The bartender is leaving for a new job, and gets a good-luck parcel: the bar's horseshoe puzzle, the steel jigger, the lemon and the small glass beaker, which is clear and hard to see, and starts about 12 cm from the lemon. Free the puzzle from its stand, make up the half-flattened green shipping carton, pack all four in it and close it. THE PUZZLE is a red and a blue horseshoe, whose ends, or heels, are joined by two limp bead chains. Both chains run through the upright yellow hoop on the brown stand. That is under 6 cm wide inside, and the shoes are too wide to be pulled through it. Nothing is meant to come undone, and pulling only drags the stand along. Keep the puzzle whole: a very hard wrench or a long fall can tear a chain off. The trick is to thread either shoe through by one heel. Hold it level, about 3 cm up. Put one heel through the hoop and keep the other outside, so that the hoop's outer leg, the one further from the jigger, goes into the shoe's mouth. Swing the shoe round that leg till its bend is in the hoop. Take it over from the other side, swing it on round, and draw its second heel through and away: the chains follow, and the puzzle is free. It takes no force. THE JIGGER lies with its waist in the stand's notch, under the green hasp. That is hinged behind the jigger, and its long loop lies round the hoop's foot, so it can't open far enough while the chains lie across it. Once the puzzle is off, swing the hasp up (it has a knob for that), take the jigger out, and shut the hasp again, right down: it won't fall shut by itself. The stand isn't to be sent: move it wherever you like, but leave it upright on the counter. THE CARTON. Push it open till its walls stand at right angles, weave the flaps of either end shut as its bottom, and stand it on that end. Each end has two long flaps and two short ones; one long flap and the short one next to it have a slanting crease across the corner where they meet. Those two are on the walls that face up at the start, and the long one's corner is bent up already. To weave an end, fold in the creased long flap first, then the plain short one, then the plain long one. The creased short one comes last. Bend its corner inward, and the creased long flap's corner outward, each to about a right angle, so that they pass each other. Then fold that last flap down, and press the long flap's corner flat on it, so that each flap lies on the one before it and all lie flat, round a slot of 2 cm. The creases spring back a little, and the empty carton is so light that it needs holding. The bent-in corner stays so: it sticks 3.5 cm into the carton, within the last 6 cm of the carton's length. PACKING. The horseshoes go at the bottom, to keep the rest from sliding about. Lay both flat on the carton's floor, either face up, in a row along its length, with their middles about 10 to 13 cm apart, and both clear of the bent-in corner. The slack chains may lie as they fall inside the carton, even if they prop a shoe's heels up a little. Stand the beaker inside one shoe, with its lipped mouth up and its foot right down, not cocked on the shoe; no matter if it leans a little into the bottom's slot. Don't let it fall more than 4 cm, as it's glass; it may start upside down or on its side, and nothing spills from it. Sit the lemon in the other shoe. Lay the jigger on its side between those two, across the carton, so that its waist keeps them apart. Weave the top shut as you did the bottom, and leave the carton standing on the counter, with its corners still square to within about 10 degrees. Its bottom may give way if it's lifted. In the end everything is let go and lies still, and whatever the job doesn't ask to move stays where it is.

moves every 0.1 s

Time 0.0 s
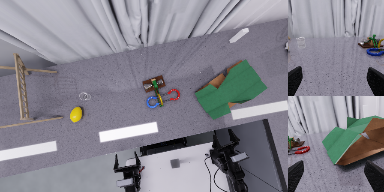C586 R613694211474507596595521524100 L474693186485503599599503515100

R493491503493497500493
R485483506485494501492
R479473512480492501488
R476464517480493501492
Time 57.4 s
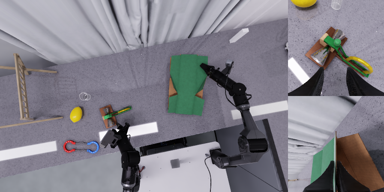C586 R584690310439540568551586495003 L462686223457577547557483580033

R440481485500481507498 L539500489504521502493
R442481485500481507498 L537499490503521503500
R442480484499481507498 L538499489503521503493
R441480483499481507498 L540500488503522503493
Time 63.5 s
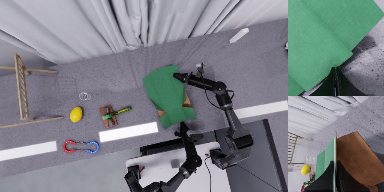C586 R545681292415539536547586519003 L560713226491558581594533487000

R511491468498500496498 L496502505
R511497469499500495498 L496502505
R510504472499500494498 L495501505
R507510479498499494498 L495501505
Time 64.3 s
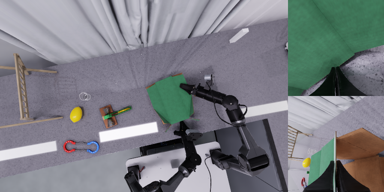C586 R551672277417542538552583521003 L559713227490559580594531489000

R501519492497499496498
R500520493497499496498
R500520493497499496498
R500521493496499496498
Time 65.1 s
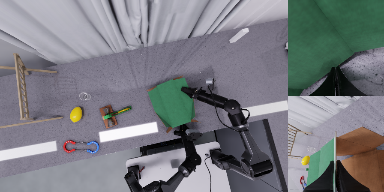C586 R552672273418543539553582522003 L559714227490559580594531489000

R498521501496499497498
R497521501496499497498
R497520501496499497498
R498519501497499497498
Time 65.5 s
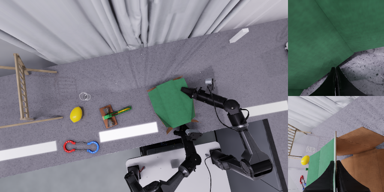C586 R552673273418544538553582521003 L558714228490559580594532489000

R498516501498499498498
R499511500 L502499499
R499510500 L502499499
R499508500 L502499499
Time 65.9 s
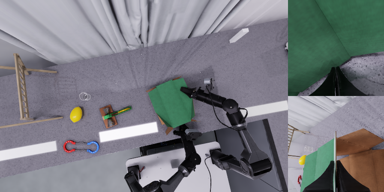C586 R552676273419545538555581521003 L558714228489559580594532489000

R499506499 L502499500
hold
hold
hold
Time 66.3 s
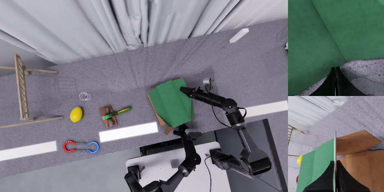C586 R552677274419545538555581522003 L558714228489559580594532489000

L502489491500499492500
L503479482500498484500
R499501499500500497498 L503471474499497478500
R499503499501501494498 L505468469499498474500
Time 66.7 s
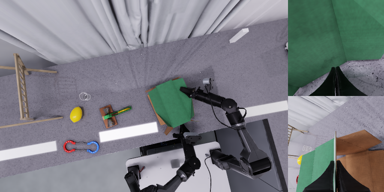C586 R552676274420546538556580521003 L558707224495559581598518493000

R498504498503501491498 L500472467498503478500
R498505498504500489498 L494476467498508483500
R499507499504500488498 L487479467498516490500
R499508499504500488498 L484481467499522494500
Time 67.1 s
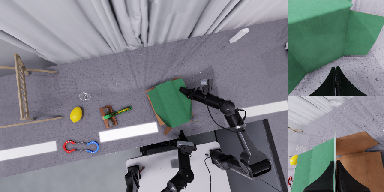C586 R551676273424551541563574524003 L553698214512559580599500485000

R499509499503500490498 L491489476500518497500
R500509499501500493498 L488490479501520499500
R501509500500500495498 L483489479501523500500
R501510500500499496498 L477487479501527500500
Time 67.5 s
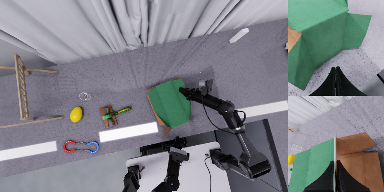C586 R550676273427554542566571525003 L545692208529557577594500465000

R502510501500499497498 L474487482500528500500
R502510501500499497498 L487494487499521499500
R502510500500499497498 L494496490498518498500
R502510501500499497498 L501496493499514496500
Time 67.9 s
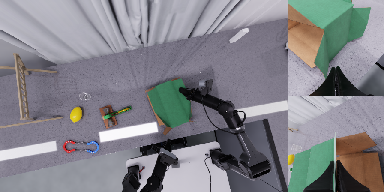C586 R550676273427554542566570525003 L534690205539560570586504449000

R502510501500499497498 L501494496500515495500
R502510500500499497498 L505491498501512493500
R502510500500499497498 L504486501502514492500
R502510501500499497498 L505484504503510490500
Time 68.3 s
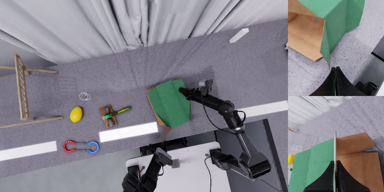C586 R550676273427554542566570525003 L529691202546564561578504438000

R502510500500499497498 L503483505504510490500
R502510500500499497498 L499482508504507490500
R502510500500499497498 L497483510503505490500
R502510500499499497498 L498484511503503491500
